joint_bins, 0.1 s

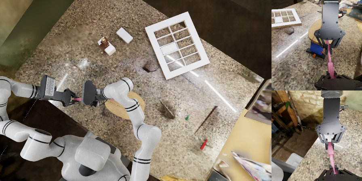R joints 105 104 -97 -39 -85 -97 129, 237 178 200, -35 45 -82, 88 47 -12, 8. L joints 8 -63 51 113 58 102 216, 202 241 189, 22 -61 -76, -88 -46 12, 14. Camera 292 -54 1163, 10 5 -99, 48 -88 1

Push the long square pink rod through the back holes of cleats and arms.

128 128 128 128 128 128 128 0 127 129 129 128 128 128 128 0
